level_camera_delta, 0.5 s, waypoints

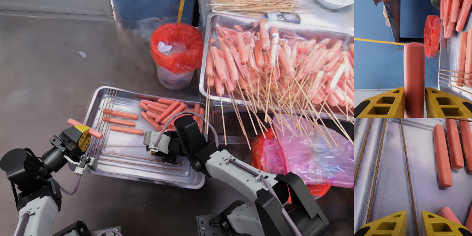R -41 707 278, -76 60 26, 13 -25 96, 12. L -235 605 277, 59 6 80, 0 100 -8, 18. Camera 995, 5 87 48, 100 -6 0

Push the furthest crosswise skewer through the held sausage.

R493500512505500497499 L488483505504499501496
